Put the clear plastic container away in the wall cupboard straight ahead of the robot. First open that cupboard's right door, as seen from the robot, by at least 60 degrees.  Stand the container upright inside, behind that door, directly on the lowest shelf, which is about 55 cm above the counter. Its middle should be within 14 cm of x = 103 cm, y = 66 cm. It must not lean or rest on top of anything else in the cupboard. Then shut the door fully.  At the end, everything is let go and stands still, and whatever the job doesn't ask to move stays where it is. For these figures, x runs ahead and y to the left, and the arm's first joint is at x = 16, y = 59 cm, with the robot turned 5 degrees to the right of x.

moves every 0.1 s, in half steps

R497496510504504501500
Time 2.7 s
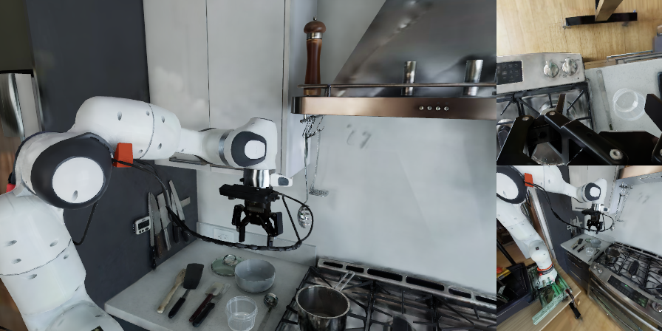C514 R504610451495599484418505557089e421534380

R494490519508506502500
R485478546518516508500
R479464571528524511500
R476448599539536517492
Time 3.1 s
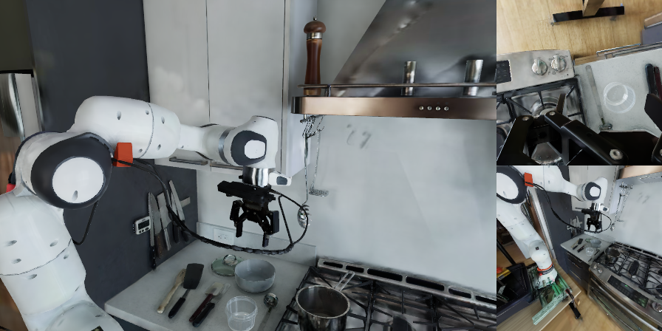C514 R501608457490599493422496562088e421534380

R474436618546542519492
R475432629552548521490
R475432633554550522500
R474432630553552524493
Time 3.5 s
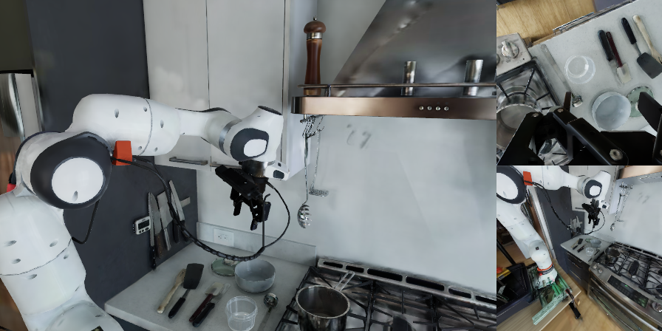C514 R496599475480596521439471574077e421534380

R472430630553552524500
R468430624555552524493
R465432621555552524500
R460434615555552526493
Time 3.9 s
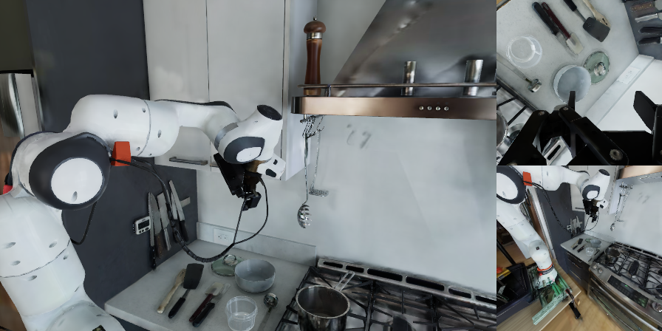C514 R493589496478583552463444574069e420534379

R457436612555554526500
R455436612555554526493
R454436609555554526500
R456440601551550525493
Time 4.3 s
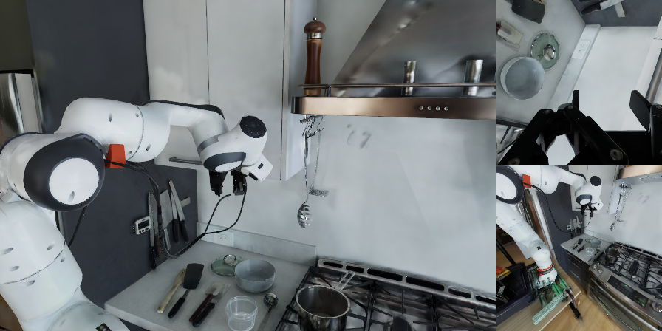C514 R487580515485561577489421560061e417534376

R459444594547546524500
R467452580539540521495
R474458567532534517500
R485468552525526513500
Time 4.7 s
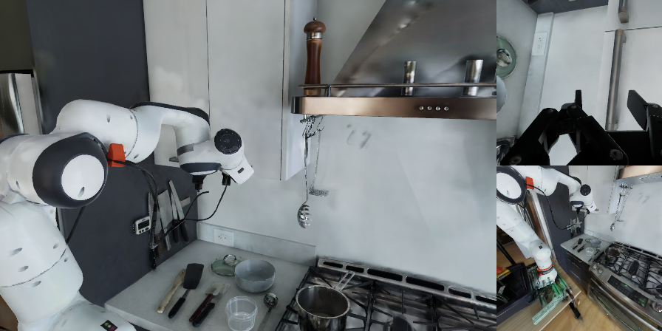C514 R481572528495543590509410543056e416534377

R493476542518522508500
R502484532513516504500
R506486527511512504500
R507484523510510501500
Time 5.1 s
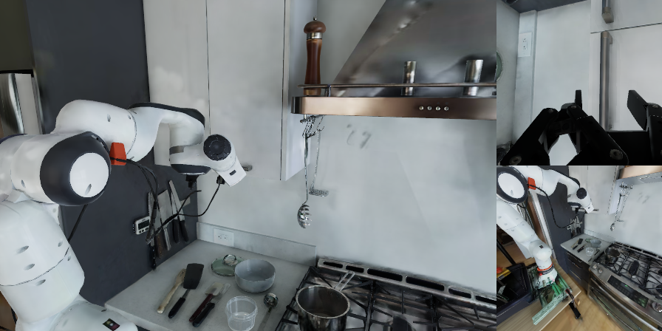C514 R479571532499537593515408537056e416534378

R508484521508508501500
R508486520504506499500
R507488517503506499500
R508490515503506499500
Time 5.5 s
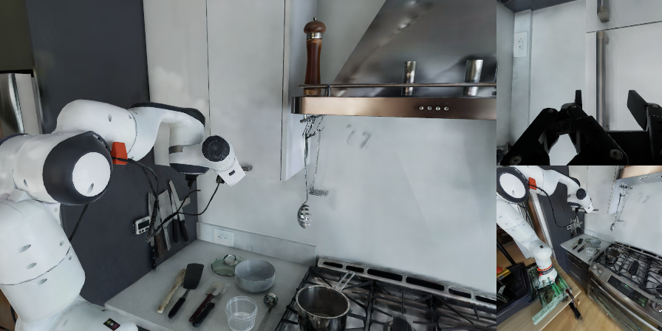C514 R479570533501536593516408535056e417534378

R508492513
R506492513
R506492513
R504492512
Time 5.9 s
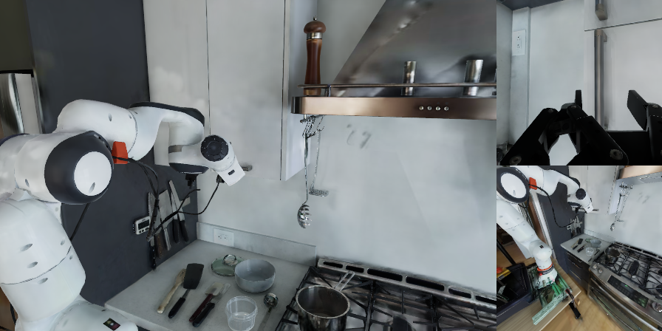C514 R480569533502535594516408534056e417534379

R503494509
R503498505
hold
hold
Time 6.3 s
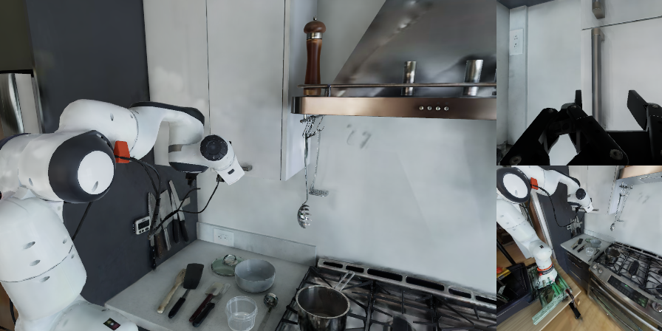C514 R480569535503535594517407534056e417534380

hold
hold
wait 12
R501504509
R501508521
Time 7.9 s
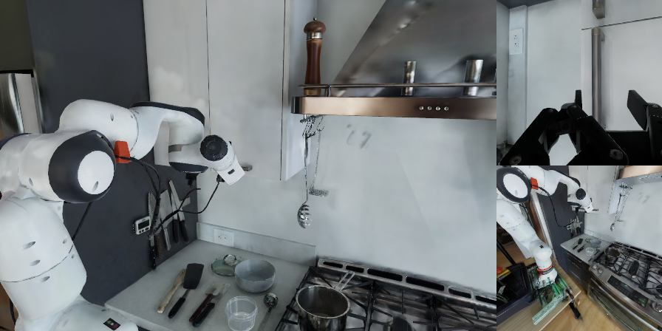C514 R480569535503535594516407534056e417534381

R503518549
R505528575
R507532587
R511534588
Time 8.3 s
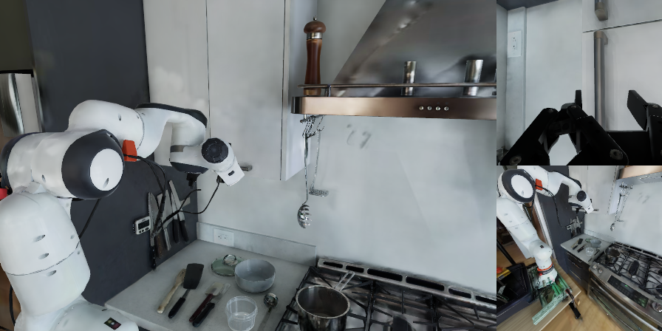C514 R479572541502534594517407534056e419534385

R511528575498500499490
R511520563501500498490
R512510548501502498479
R508504539501502498487
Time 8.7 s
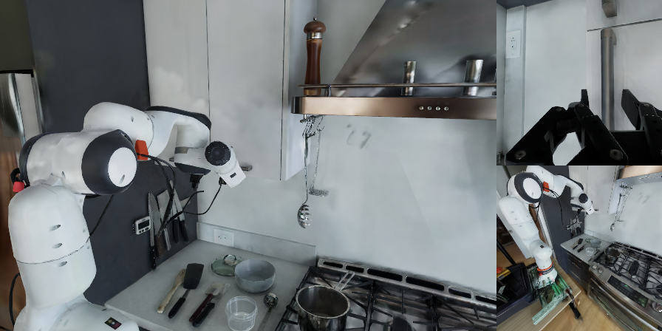C514 R480575548502535594516407534038e422535393

R507502530501502498460
R503500522500502500467
R505500518500502500468
R504500514500502500478
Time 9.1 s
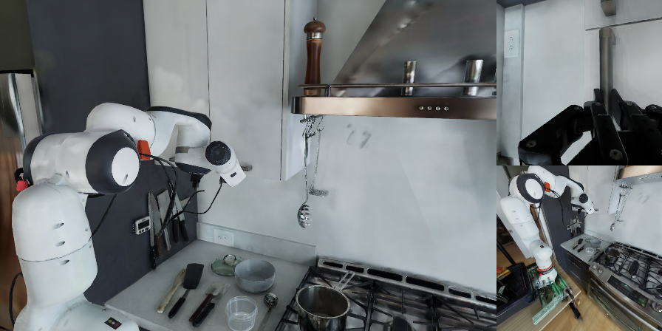C514 R480575550502535594516407534015e422535394

R501502504500498500486
R499502496499496497486
R494502473499488496486
R489502450498480493490
R488502414497468491490
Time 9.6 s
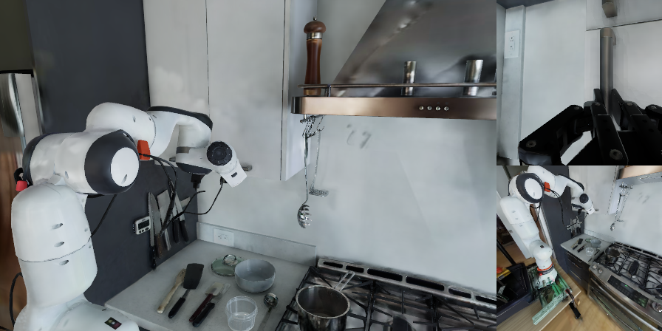C514 R480575549501534594515407534015e422535394

R487502380496458488490
R495502355496454486490
R506502340497454482490
R525502335497456482490
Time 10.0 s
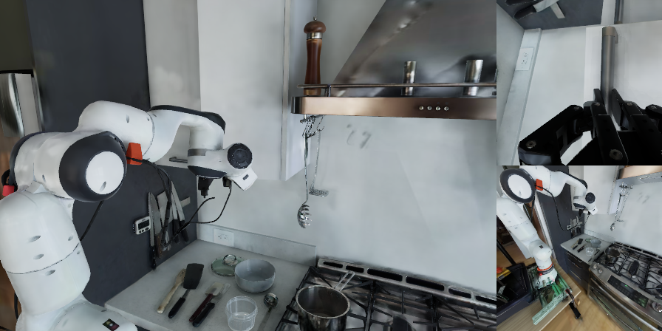C514 R478575534480535591501407536015e421534383

R538502338499458483490
R557502346499460483490
R571502355502460482490
R583502367504462482490
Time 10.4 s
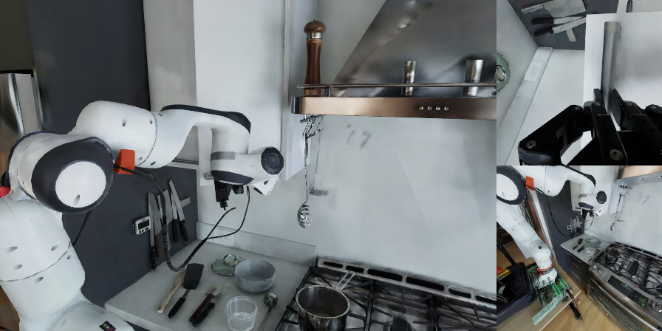C514 R484575513463535586486406532015e422534377

R594502381503460484490
R600502400503458484490
R603502416502454486490
R603502435502454488490
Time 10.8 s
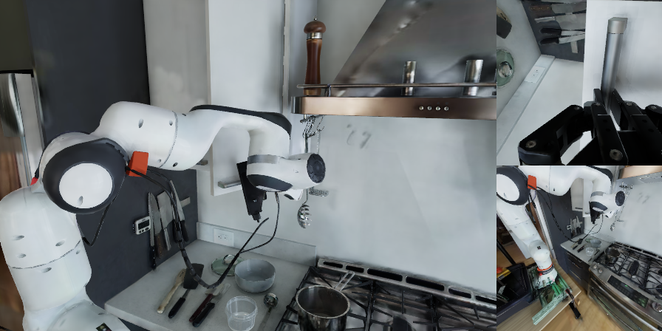C514 R498575497450533580475406523015e430535383

R604502446502456488490
R597504462501460490490
R589504472501466492490
R573504484500472494490
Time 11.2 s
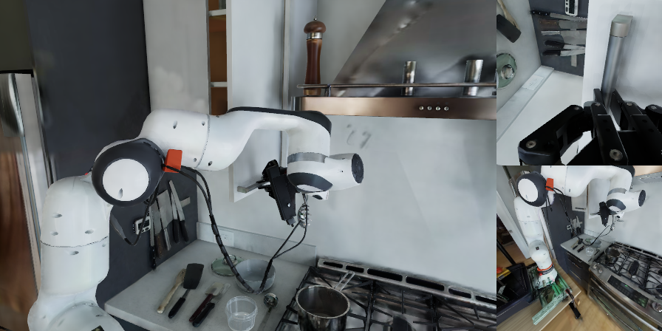C514 R510575491438533571468407516015e443539396

R562504491499478496490
R552504496499482496490
R544504500499486496490
R537504502499490496490
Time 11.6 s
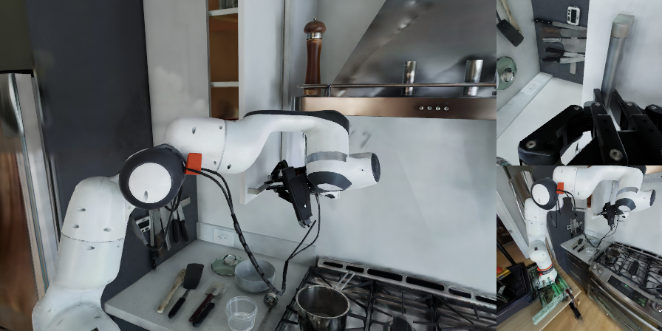C514 R515575489433533566466407512015e451544402

R532504504499494497490
R526504504
R521504507
R516504508
